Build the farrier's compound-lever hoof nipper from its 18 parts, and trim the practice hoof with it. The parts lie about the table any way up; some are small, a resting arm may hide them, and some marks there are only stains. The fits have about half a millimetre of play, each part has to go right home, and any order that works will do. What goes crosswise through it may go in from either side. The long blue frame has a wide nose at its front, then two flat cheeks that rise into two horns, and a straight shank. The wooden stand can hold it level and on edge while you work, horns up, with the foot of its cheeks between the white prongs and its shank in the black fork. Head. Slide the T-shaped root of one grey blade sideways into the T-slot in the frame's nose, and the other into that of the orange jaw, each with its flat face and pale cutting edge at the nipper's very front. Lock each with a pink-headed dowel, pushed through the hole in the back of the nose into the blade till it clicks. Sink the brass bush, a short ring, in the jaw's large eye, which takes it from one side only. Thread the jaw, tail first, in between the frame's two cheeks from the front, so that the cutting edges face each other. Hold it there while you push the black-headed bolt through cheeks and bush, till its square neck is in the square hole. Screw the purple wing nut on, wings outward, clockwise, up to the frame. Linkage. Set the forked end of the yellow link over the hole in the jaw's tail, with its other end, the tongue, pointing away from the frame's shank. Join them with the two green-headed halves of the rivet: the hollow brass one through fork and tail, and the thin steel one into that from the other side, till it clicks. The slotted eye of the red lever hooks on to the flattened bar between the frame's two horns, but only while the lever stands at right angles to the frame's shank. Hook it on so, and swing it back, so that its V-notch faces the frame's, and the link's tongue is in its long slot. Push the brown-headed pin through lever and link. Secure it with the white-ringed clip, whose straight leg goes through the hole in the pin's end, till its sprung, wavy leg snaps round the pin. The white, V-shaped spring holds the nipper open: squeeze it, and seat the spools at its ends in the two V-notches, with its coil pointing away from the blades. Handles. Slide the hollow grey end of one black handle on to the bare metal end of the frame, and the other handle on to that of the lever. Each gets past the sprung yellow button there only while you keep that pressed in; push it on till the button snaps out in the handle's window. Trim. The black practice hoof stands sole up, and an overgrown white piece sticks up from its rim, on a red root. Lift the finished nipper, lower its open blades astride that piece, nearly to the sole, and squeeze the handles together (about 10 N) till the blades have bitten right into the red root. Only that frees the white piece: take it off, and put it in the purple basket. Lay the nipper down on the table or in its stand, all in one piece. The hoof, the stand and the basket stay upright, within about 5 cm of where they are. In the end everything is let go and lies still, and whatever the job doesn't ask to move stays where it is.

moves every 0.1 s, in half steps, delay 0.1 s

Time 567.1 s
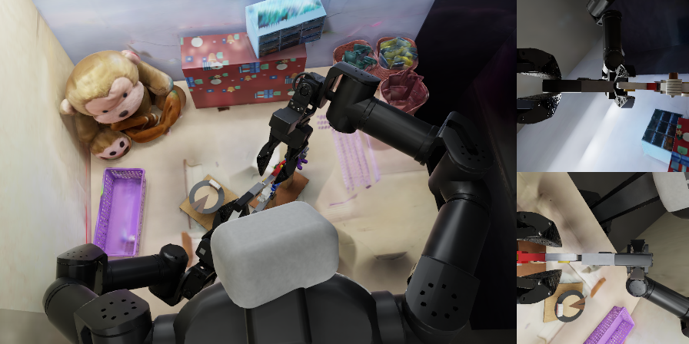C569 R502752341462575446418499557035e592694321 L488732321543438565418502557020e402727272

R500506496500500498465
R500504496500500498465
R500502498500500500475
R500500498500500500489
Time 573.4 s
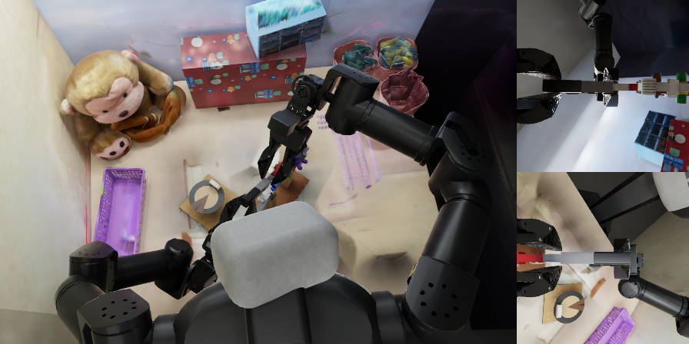C569 R501752340462575446418500557023e592694321 L492737325546439564418499557020e407730274

R502502502
R509510513
R513516519
R511516517
R509512513
R507510510
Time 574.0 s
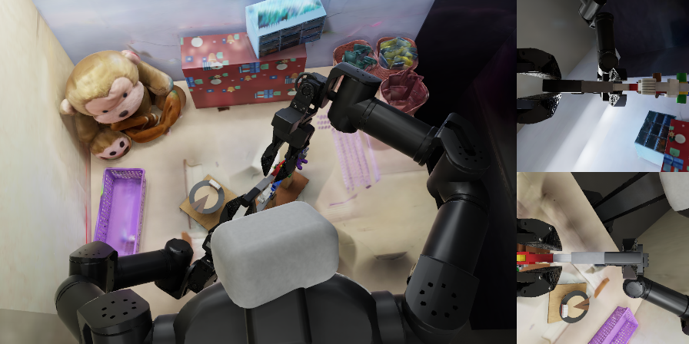C569 R504755343462575446418500557023e591695321 L492737325546439564418499557020e407730274

R507510510
R505508508e496488506
R505508508e496486506
R507506510
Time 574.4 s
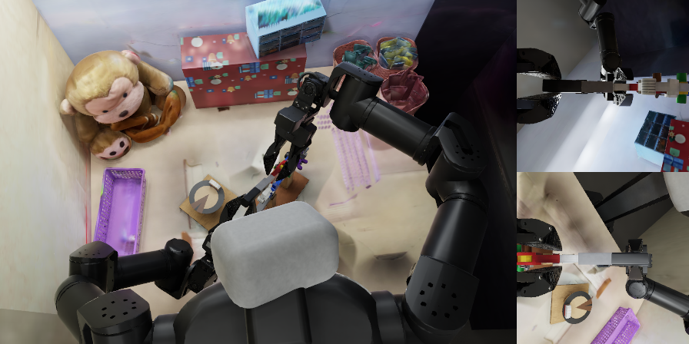C569 R505757344462575446418500557023e590694322 L492737325546439564418499557020e407730274

R505506508
R504504506
R502502502500500500476
R500502500500500500476
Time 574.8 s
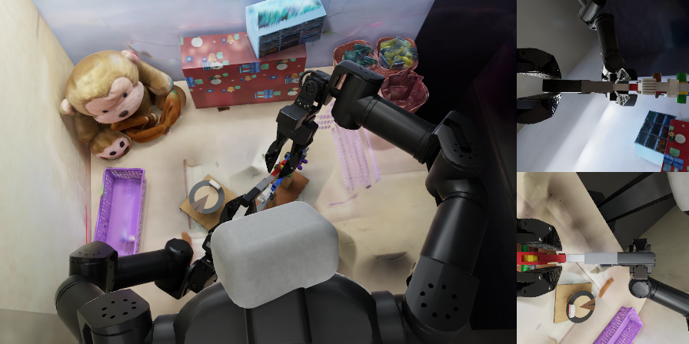C569 R506757346462575446418499557020e590694322 L492737325546439564418499557020e407730274

R500502500500500500484
R500502500500500500489
R500502500500500500489
R500502500500500500489
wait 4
L502502504
L504506506
L505508508
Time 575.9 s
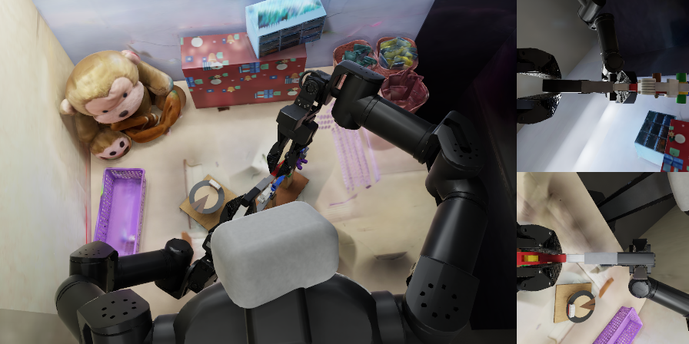C569 R506757346462575446418499557012e590694322 L492737326546439564418499557020e407730274

L505506508
L505506508502498502490
L505506510
L505506510
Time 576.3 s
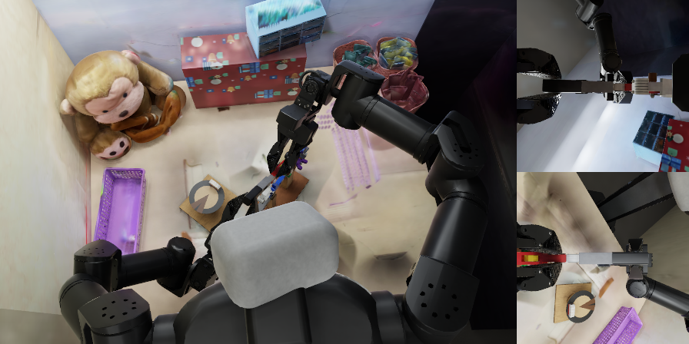C569 R506757346462575446418499557012e590694322 L493738327546439564418499557020e409731275

L503506510
L503506510
L503506512
L505508512
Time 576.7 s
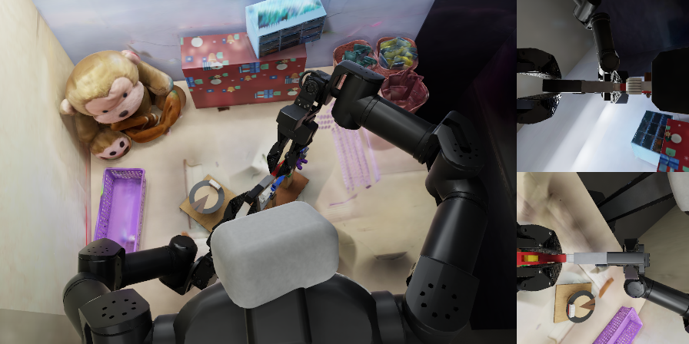C569 R506757346462575446418499557012e590694322 L494739328546439564418499557020e411732276

L505506512498498500490
L500500500500500500490
L500500500
hold
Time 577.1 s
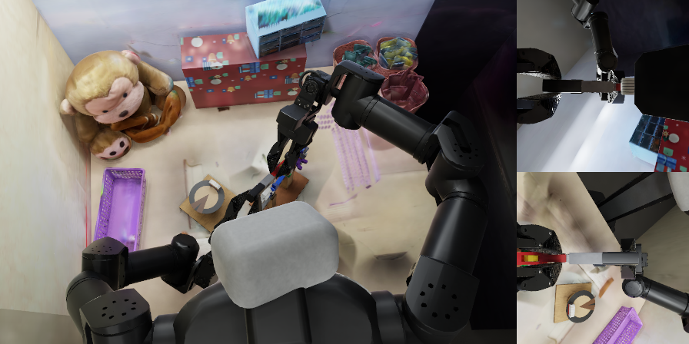C569 R506757346462575446418499557012e590694322 L495740329545439565418499557020e412732276

hold
hold
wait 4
L500500500502502502490
hold
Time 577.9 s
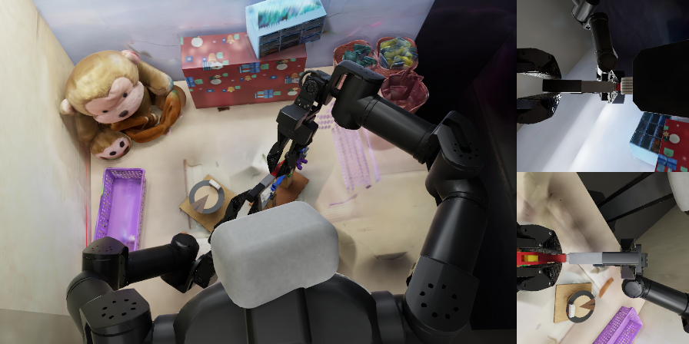C569 R506757346462575446418499557012e590694322 L495740329546439564418498557020e412732277

L498500502498500500490
L498500502496496498490
L500498502496496496490
hold
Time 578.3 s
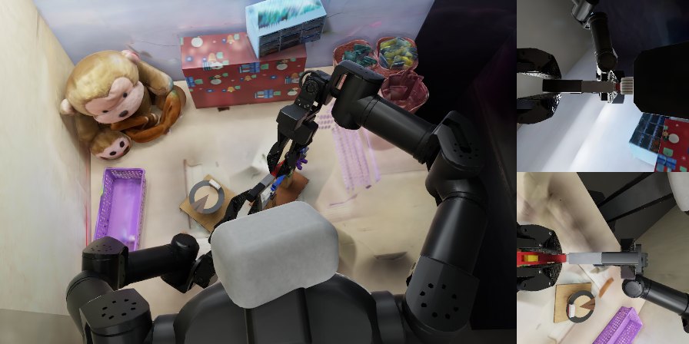C569 R506757346462575446418499557012e590694322 L495740330545439565418499557020e412732277

L500500502
L500500500502500500490
L500500500502502502490
hold
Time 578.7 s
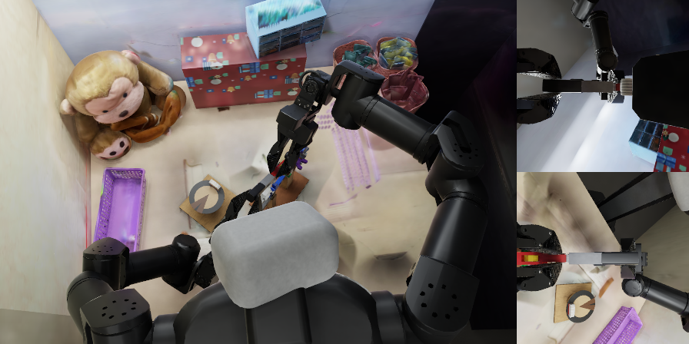C569 R506757346462575446418499557012e590694322 L495740330545439565417500556020e412732276

hold
hold
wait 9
L500502500
L498504498
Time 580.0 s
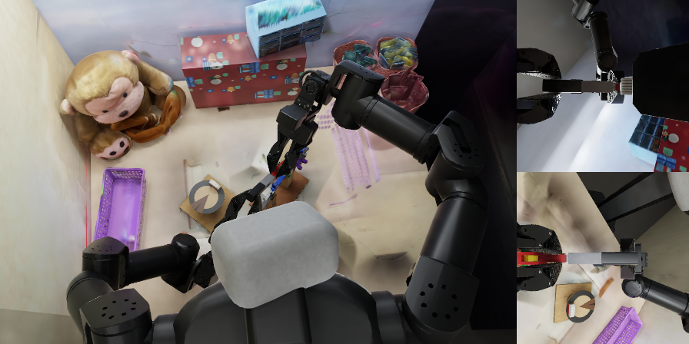C569 R506757346462575446418499557012e590694322 L495740330545439565418499557020e412732277

L500504500
L502506502
L502506504
L502506504
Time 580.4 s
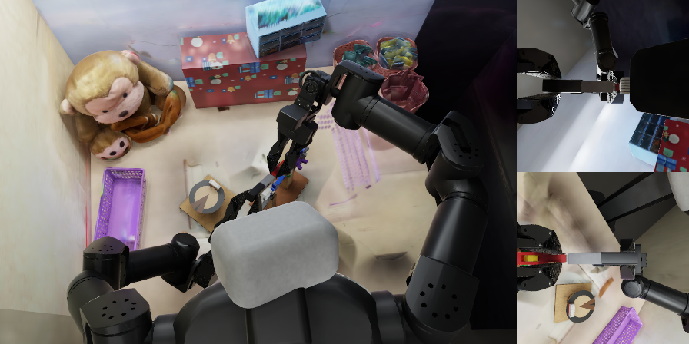C569 R506757346462575446418499557012e590694322 L495740330546439564418499557020e413732277

L504506504
L504506504
L502506502
L502506502
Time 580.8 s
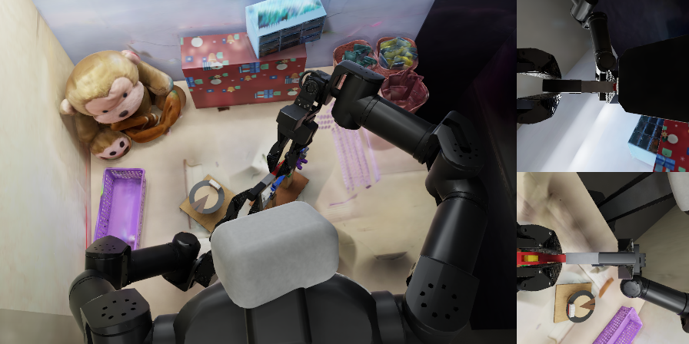C569 R506757346462575446418499557012e590694322 L495741330546439564418499557020e414733277

L502506502
L500500500
hold
hold
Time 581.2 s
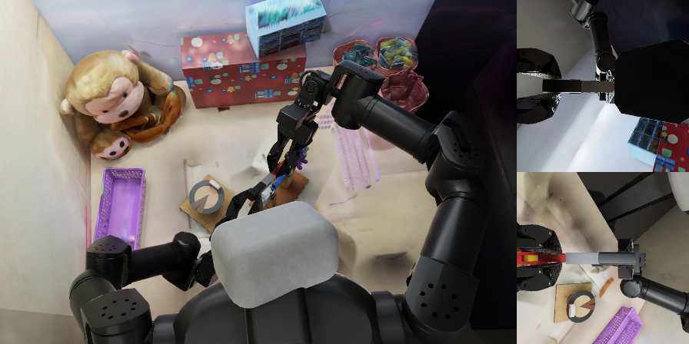C569 R506757346462575447418499557012e590694322 L495741330546439565418499557020e414733277

hold
hold
L498500498
L498500496
L496498496
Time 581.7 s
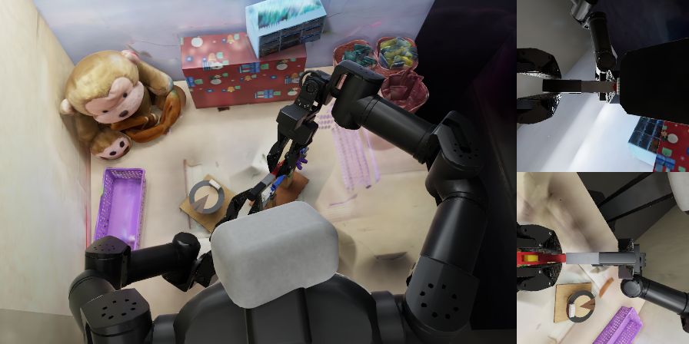C569 R506757346462575447418499557012e590694322 L495741330546439565418499557020e413732277

L496498494
L494498494
L496496494
L496496494
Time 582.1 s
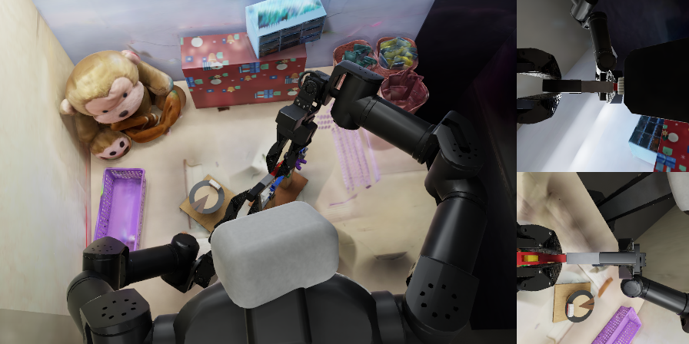C569 R505757346462575446418499557012e589694322 L495740330546439565418499557020e412732277

R504502502 L498498496
R506502502
R506502502
R506502502
R506502502
R506502502
R506502502
R506502502 L500500498
R506502502 L502502500
R506502504 L504504502
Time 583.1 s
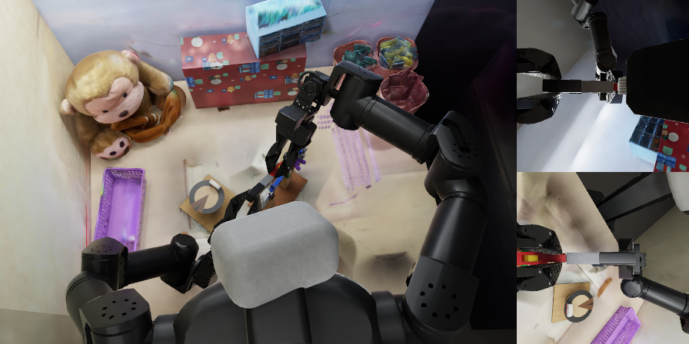C569 R505757345462575446418499557012e589694322 L494740330546439565418499557020e412732276

R506500502 L504504502
R506500502 L504502502
R504500502 L502502500
hold
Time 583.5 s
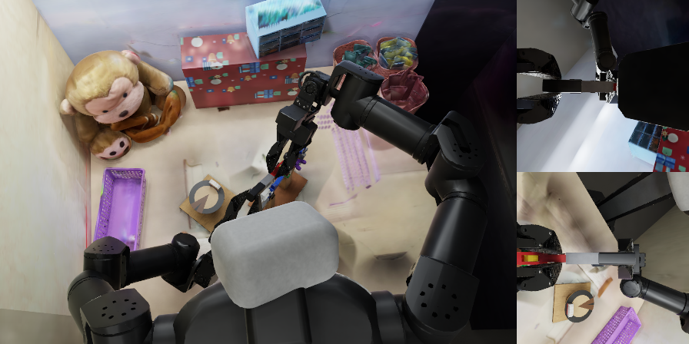C569 R505757345462575446418499557012e590694322 L495741330545439565418499557020e413732277

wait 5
R504500502500500498517 L502502500500502500517
R504500502500500498517 L502502500500502500517
R502500502500500500514 L500502500500500500515
R498496500500500502506 L500502498500500500506
R498496500
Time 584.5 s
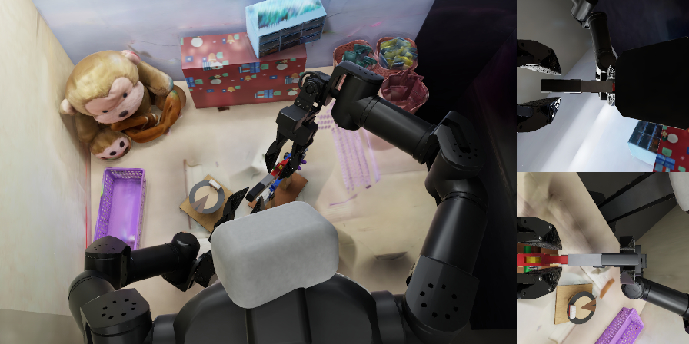C569 R506758346463576446418500557026e590694322 L495741330546439565418499557035e413732277

R498496500
R498496500
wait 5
R505490508 L487510481
R509480515 L474522464
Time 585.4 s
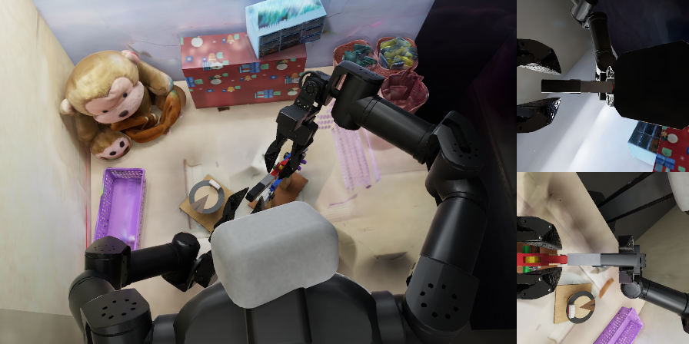C569 R506757346462575446418500557027e590694322 L495741329546438564418499557035e413733276

R517478519 L459530455502498498500
R523480516504502502500 L449528455504496498500
R525484514506502502500 L450524461504494498500e490518443
R535482510508504505500 L455508483510486495500e503524448
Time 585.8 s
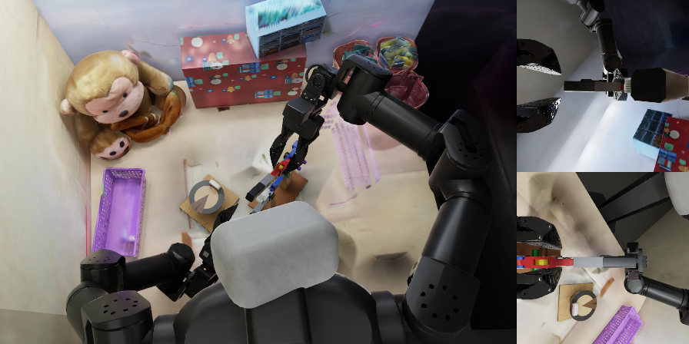C569 R510754348461576447418499558027e592692321 L487746320545436563418499557035e412735270

R546482509512506505500e551474479 L454494505517474489500
R552496503516508507500e568476464 L461482521515468489500
R547508491519508509500 L469480522513466491500
R543520483520510507500 L469482518506466496500e507516454
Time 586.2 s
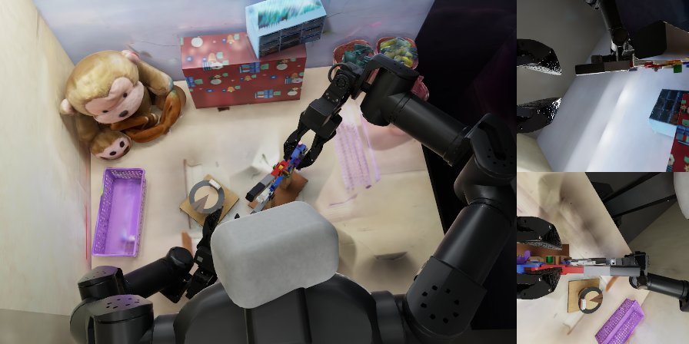C569 R518751350455578457422488561027e603688316 L479745321530428562409498542035e413739262

R539522480518510507500 L469482520502464500500e503514446
R535522480517510509500 L477492513508446525500
R533524480519510509500 L490496503517432551500
R529526480519508509500 L492498497516428561500
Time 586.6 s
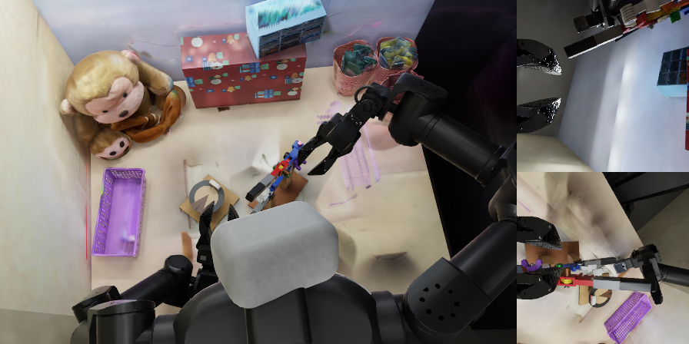C569 R525755348447580473428474565027e616687305 L475743324518426565402485509035e413741251

R525524480517508509500 L492496497516428561500e492496403
R523526483517510509500 L494496496516428561500e512502407
R521526483517510509500 L490496499516426559500
R517528481517510509507 L494494500518428559500
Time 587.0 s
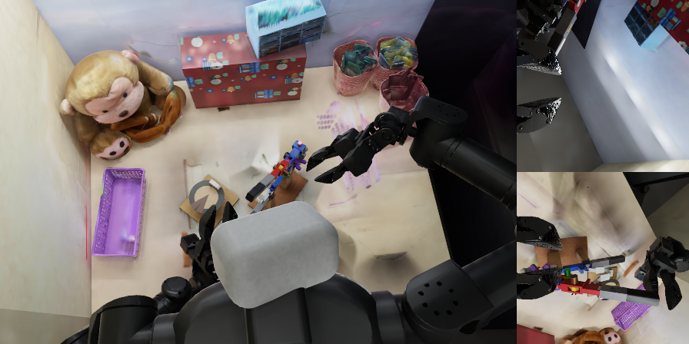C569 R530759346439579489435459565027e625686294 L475743324519426565428445458035e412740235

R515528483517510509507 L496496500518428559500
R511528483517508509505 L496498500516426559500
R509528485517510509500 L498498500516426559500
R505528484517510509500 L486496507506444538500
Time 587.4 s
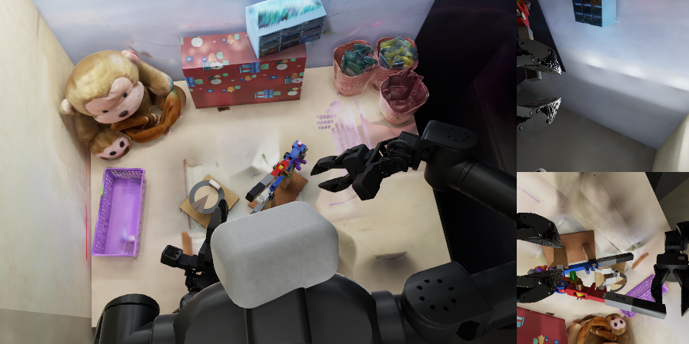C569 R533763344433574505444445562033e630684285 L474742324519425564490434426035e421742224

R505528484517510509500 L473494516495462516500e544504471
R501528486517510509500 L471490516491470515500e524498471
R499528486517510509500 L469492514491470519500
R495528486517508509500 L471494512490474523500
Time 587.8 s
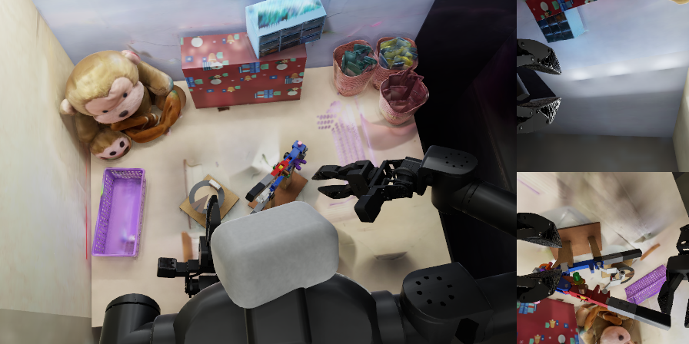C569 R533768343429567521453433557033e633683278 L470741326513430571523433429035e429743219

R495528488515508509500 L473496510490478525500
R491528489515510509500 L473498508492482530500
R489528491517510509500 L474502506492484532500
R485526487517508511500 L476506504496486534500
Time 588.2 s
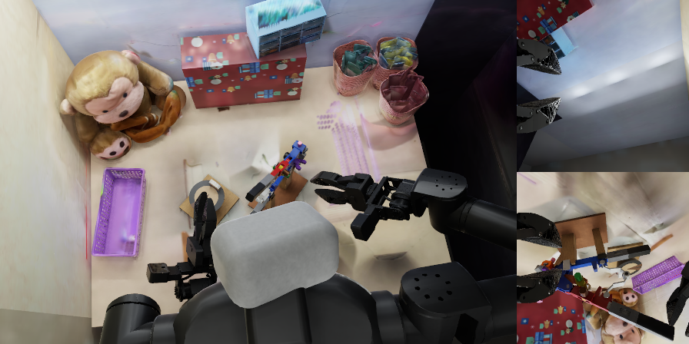C569 R532772344427558536462422550033e633685276 L465741329515438577546435439035e427742216

R481526489517508511500 L478510503500488536500
R479526489515510509500 L476518502500490538500
R475526488515510509500 L476522502500492538500
R473524490517508511500 L478526503500490538500
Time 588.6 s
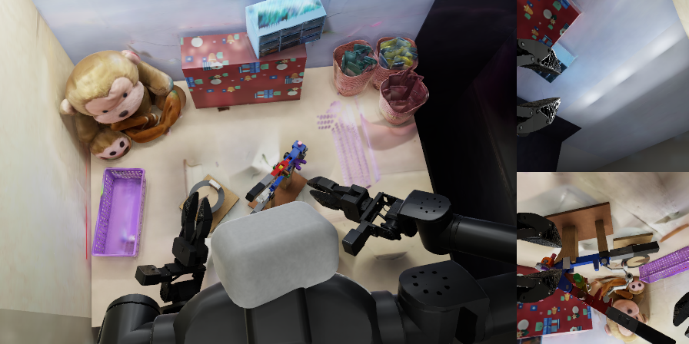C569 R529776344427547550472413541033e632689276 L462743329524444579566450444035e422740216

R472524492517508511500 L478528503502488538500
R474526494517508509500e482556505 L480532503500486536500
R472526494515508509500e478560503 L482534503496484534500
R472524498517510511500 L484534503494480532500
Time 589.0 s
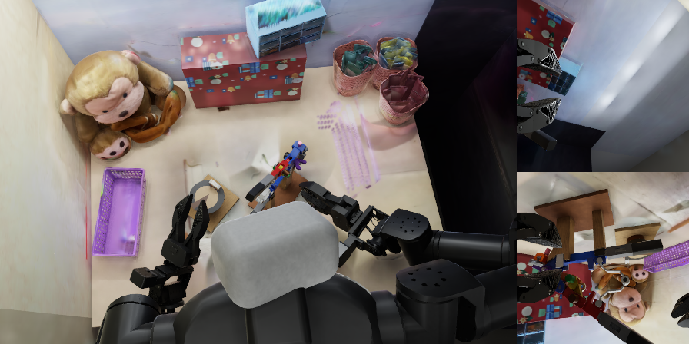C569 R524779344427533560481406529033e629698279 L459749330532452581581470450035e420739215

R472520502519510509500 L484534503494476530500
R470520500517510509500 L486534505492474528500
R470520498517510509500 L486536505492472528500
R470520498517508509500 L484534505492472526500
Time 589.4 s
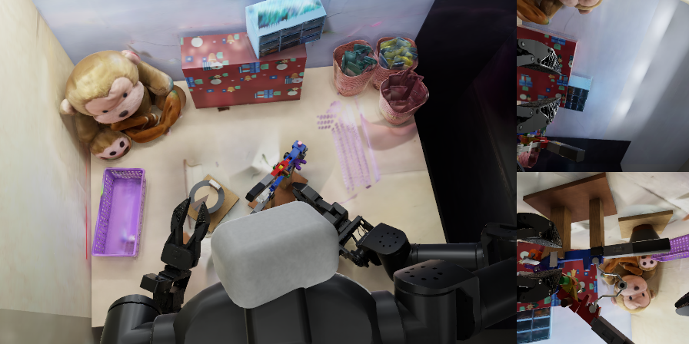C569 R519782346431518570490402516033e622710280 L458756330528463588593487465035e425739211

R472518498517508511500 L484534507490472525500
R476514500517510509500 L484536505490472525500
R478512503517510509500 L484532505492470524500
R486508499512506507500 L486536507492470524500e522500493
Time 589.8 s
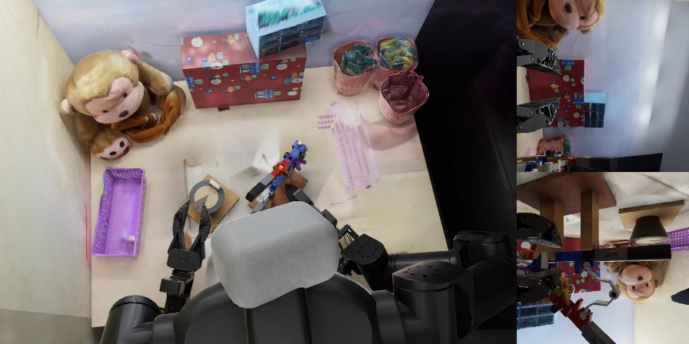C569 R514784347435504576498400503033e615721280 L456764331517473595599505484035e434739206

R496508498 L486536507492470524500e510500499
L496532506492476526500
L496530506492474524500
L490530505493472522500
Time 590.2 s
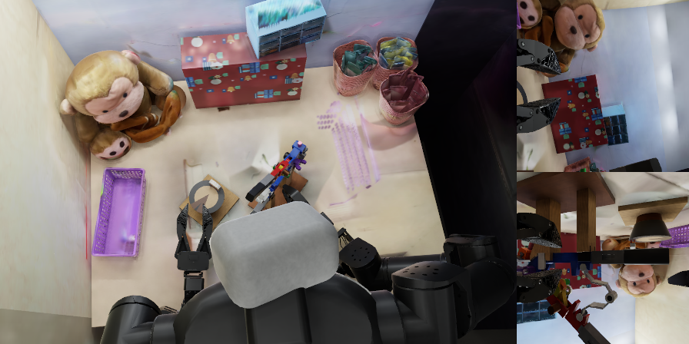C569 R513785347437500577500400500033e612725280 L454772332502481598597523503035e440739205

L490526505493474520500e506504504
L492516503495482514500e478502507
L508508505497490514500
L506510504497488514500
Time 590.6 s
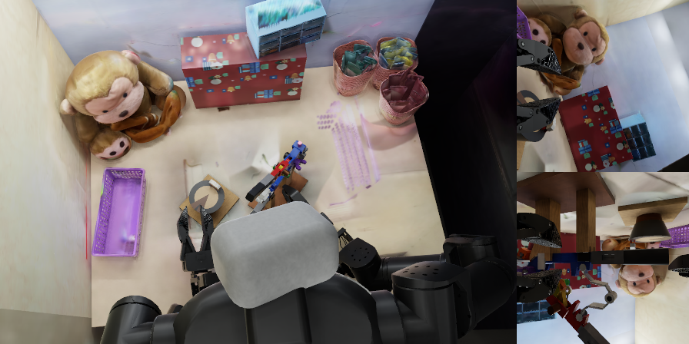C569 R513785347437500577500400500033e611725280 L452778333488485598591537517035e443739205

L500510504497488510500e493506510
L498508504497488508500e477506513
L506500504500496506500
L508498505499494508500
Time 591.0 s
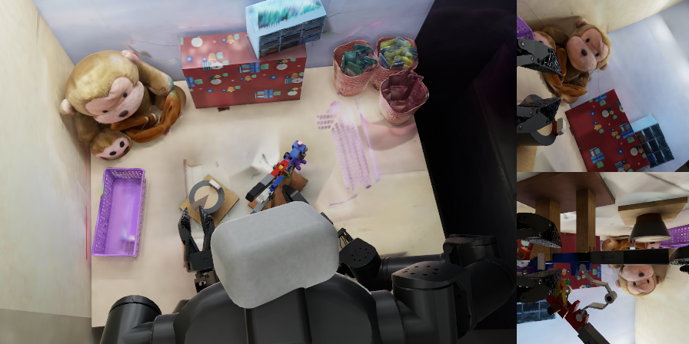C569 R513785347437500577500400500033e611725280 L451781333480487597587544524035e443740206

L500504504497486514500
L500506506497484514500e495508516
L500502506497488510500e475508518
L508494507
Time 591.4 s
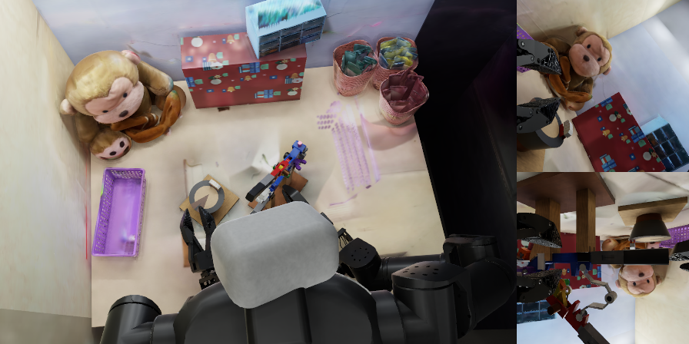C569 R513785347437500577500400500033e611725280 L451783333472487595580552530035e444741207

L508492503
L502496502
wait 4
R491500511500500498500
R485500521
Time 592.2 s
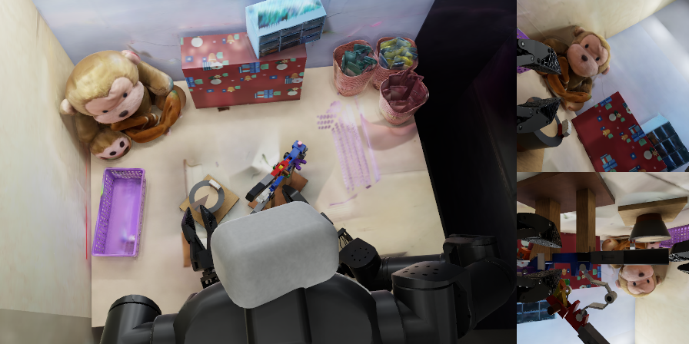C569 R512785347437500577500400500033e611725280 L452782334472487595579553530035e441741208

R487496521502500498500
R489498517
R489500515
R491498513
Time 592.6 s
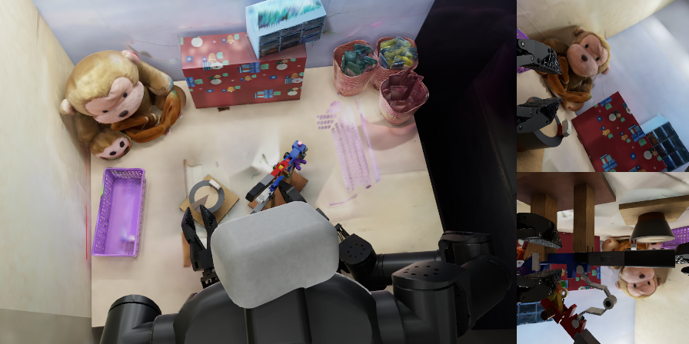C569 R510785350437500577499400499033e609726281 L452782334472487595579553530035e441741208

R493500512
R495502508
R493500508
R493500510
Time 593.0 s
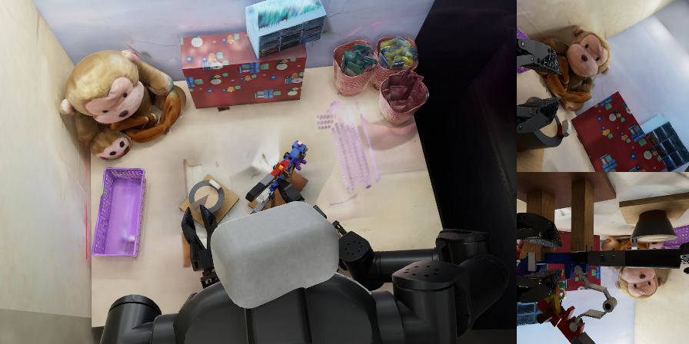C569 R509785352437500577499400499033e608726282 L452782334472487595579553530035e441741208

R493498510
R495500508
R498500504500500500467
R498500502500500500467
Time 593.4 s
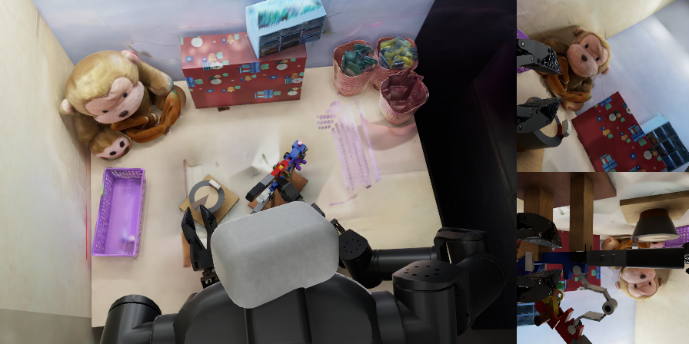C569 R508785353437500577499400499029e608727283 L452782334472487595579553530035e441741208

R500500502500500498476
R500500502500500500483
R500500502500500500483
R500500502500500500483
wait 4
R500498498
R502496498
R502488498
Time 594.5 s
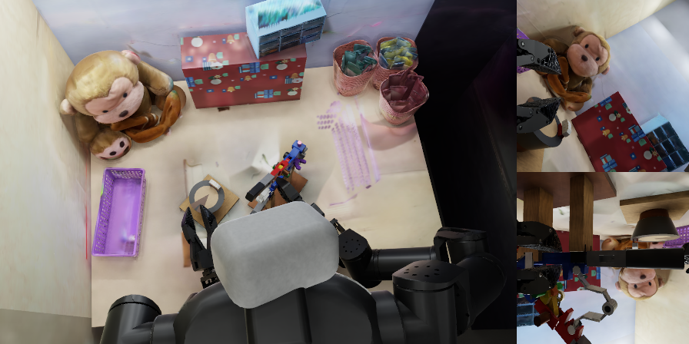C569 R508785353437500577499400499018e608727283 L452782334472487595579553530035e441741208

R500482498
R500468498
R498454500
R496434502506498502490
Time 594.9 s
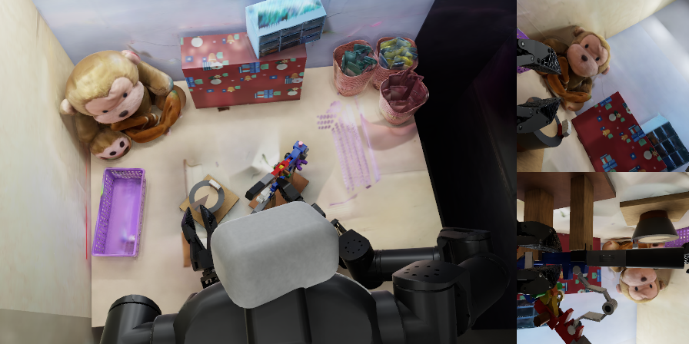C569 R509785352437504578496400503018e609725283 L452782334472487595579553530035e441741208

R492414505508498505490
R492430507510498507490
R490460503506498504490
R498488500
